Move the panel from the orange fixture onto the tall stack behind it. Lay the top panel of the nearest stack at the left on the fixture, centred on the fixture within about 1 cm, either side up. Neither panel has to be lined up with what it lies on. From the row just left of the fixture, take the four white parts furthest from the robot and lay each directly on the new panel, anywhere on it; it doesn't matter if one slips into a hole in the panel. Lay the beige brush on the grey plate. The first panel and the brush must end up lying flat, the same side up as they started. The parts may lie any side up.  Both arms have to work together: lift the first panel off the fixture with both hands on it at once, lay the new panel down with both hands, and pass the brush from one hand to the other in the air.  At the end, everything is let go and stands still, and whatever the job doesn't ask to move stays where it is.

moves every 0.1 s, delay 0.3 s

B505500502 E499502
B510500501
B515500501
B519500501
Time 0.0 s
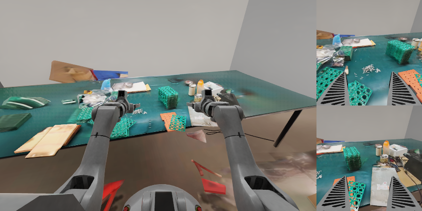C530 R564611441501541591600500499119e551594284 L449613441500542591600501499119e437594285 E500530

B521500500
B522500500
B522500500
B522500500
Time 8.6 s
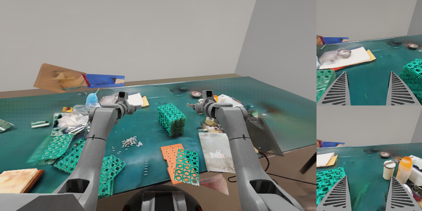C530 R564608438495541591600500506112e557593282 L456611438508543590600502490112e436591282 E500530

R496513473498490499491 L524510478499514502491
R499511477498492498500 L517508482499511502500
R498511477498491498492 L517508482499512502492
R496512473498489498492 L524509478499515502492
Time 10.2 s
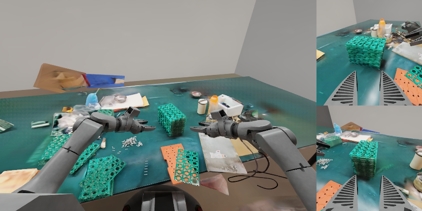C530 R556625401453552572582495557063e590596259 L490628406560553560567507426063e411583275 E500530

R497512477498492498500 L516506485499511501500
R497512477498491499492 L515505486500511501492
R496513473498489499492 L522508480499515502492
R498511478498492499500 L516506486500512502500
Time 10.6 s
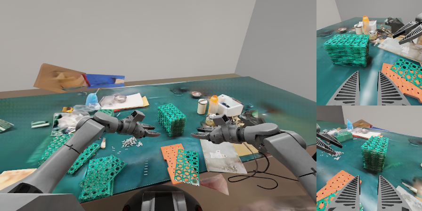C530 R555629392445554564574495568052e596594255 L498632398569556547553506415052e409580279 E500530

R497511477498492499493 L515504488500511502493
R496513473498489498493 L520509480499514502493
R497512477498491499500 L516506486500511502500
R496513477498491499495 L517506487500511502495
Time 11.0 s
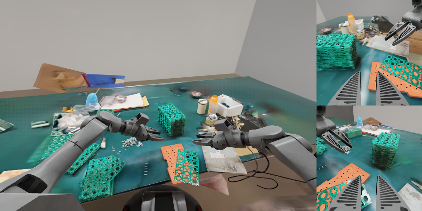C530 R553633383439557555564495577042e600592252 L506635390575558533536505407041e409577284 E500530

R494515472497489499495 L522509481499514502495
R496513476498491498500 L518506486500512501500
R497513477498491498500 L518505487500512501500e507486521
R495516472497489498500 L522510482500514502500e511484525
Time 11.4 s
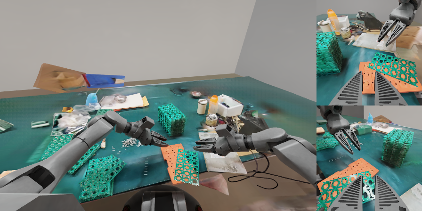C530 R551638374433559545553496585033e604590251 L513640381578560517519504402032e412575290 E500530

R497514478498492498500e515489499 L515504490501511501500
R498511482499493499495e516488499 L515503490500510500495
R500511481499492498495 L517506487499510501495
R499511483499493499500 L515506489500509501500e513486519
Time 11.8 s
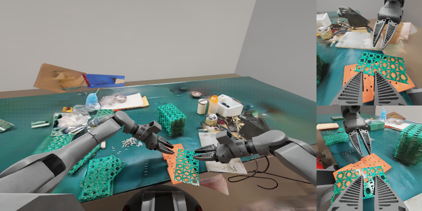C530 R549643364428561533541498591031e607588250 L521645374578562502501503400031e416571298 E500530

R498507488499494499500 L513503492500508501500e510485518
R499506491499496499500e510491502 L505499501501504501500
R500504494500497499500e512489502 L507498499501504500500
R502503495500497499500 L507502495500504500500
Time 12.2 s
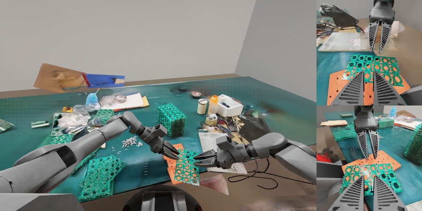C530 R548647357426563525532499595026e611585250 L528649367577563490487500401026e422568304 E500530

R501502495 L506502496500504500500e506489510
R499502495500498500500 L505502496500503500500e505488511
R498503494e508493502 L502498503501502500500
R499504493499497500500e509491502 L503499500501503500500
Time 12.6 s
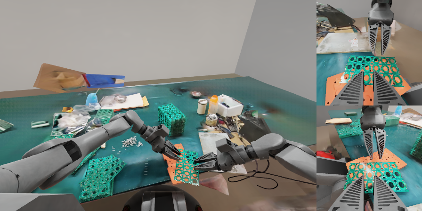C530 R548649354426564521527499596026e614582251 L530650365576564486481500402026e425565308 E500530

R502502496 L506500497500503500500
L504500498
Le500492505
Le499493504
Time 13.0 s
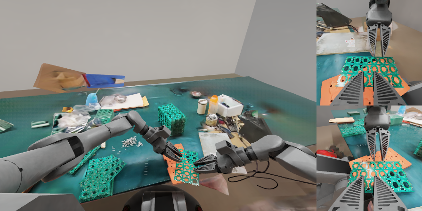C530 R547651352426564519524500597026e615581252 L532651364575564483478500402026e427563311 E500530

L498496505
L500497503
L501498502
L501498501
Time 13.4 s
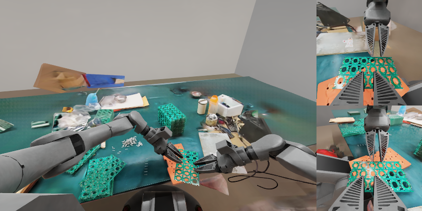C530 R547651352425564519524500597026e616580252 L532652363574564482477499403026e428561312 E500530

L501498501
L501498501
L501498501
L501498501
L501498501
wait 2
R499503499 L501501500
R499505498 L500504500
R500505499 L499505500
R500506499500500499500 L499507499
R500508499e504496503 L499508499e504495505
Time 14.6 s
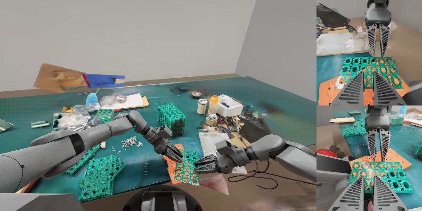C530 R547651351425564518524500597026e616580252 L532651364575564482477500403026e428561312 E500530

R501507500e505495503 L499508498e503493505
R504503504 L497503504
R502503505 L498505503
R501503503 L499506500
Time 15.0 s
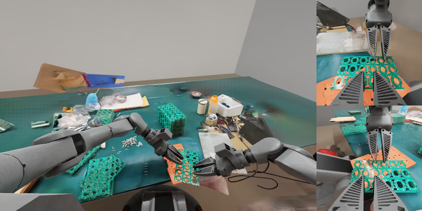C530 R546654350425564518523501597026e616580251 L533654363575564482476500403026e430561313 E500530

R501504503 L500506499
R501505503 L499507499
R501504503e502498504 L499507499
R502502504e503496504 L499506498e504495504
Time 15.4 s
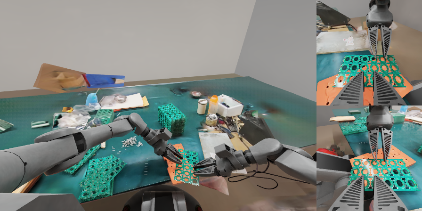C530 R546655350425564518524501597026e616580252 L532654364575564482477500403026e431560314 E500530

R503500504 L499505498e503494504
R500500500 L500500500
R500500500 L500500500
L499501499
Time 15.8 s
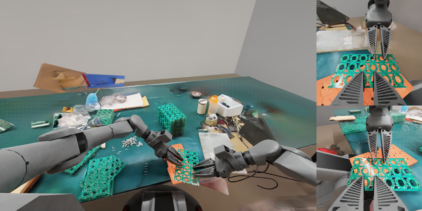C530 R546657350425564518523500597026e617579252 L533657363575564482476500403026e432559314 E500530

L498503499
L499502498
L499502498
L499502498
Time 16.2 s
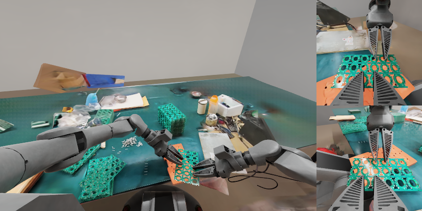C530 R546657350425564518523500597026e617579252 L533656364575564483477501403026e432558315 E500530

R501498501 L498500498
R501495501 L498497498
R502495502 L496500499
R503497503 L494504499499500501500
R502498503 L495504499
R500500503 L498504499e507496504
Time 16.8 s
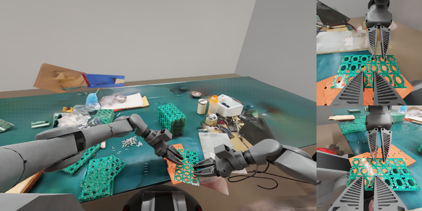C530 R547656350426564518524500597026e617579252 L533655363575564482477500403026e431558315 E500530

R499503502 L499506499e509496505
R500500500 L500500500
R500500500 L500500500
L498502500
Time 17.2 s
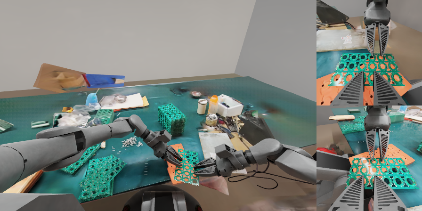C530 R547656351426565518524500597026e617579253 L532657363575564481476499403026e432558315 E500530

L498503500
L499501499
L499501498
L499501499
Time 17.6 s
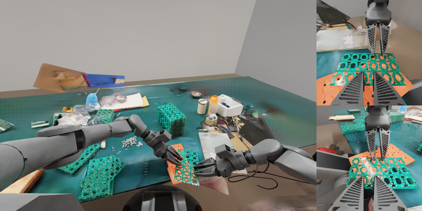C530 R548656351426564518524500597026e617579253 L532657363575564482477500403026e432557316 E500530

L499502499
R498501501 L498502500
R497501501 L498503501
R498501502 L499503501
L499503500
R500500502 L499503499
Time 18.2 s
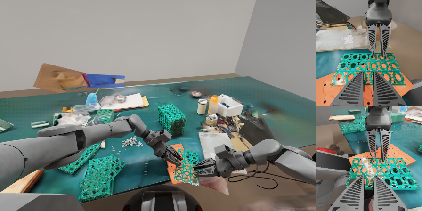C530 R547657350426564518524500597026e617579253 L532657364575564482477500403026e432557316 E500530

R501501501 L499503498
L499503498
R500501501 L499503498
R500501501 L499504498e504496503
